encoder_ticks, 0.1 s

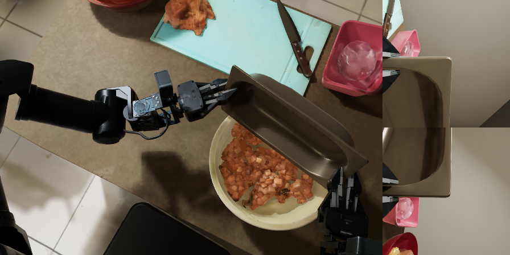R joints -31 -88 69 -138 -58 -18 -41, 436 -229 249, 96 27 -9, 27 -96 5, 17. L joints 107 124 65 -109 75 -38 13, 508 76 214, 73 -68 5, -68 -72 18, 17. Camera 224 25 902, 22 12 -97, 49 -87 0
1690,1048,2839,476,1385,1841,1579,17,3266,3457,2791,808,2899,1616,2194,17

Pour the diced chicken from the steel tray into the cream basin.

1635,1063,2789,408,1251,1965,1577,0,3207,3351,2782,704,2972,1706,2172,0
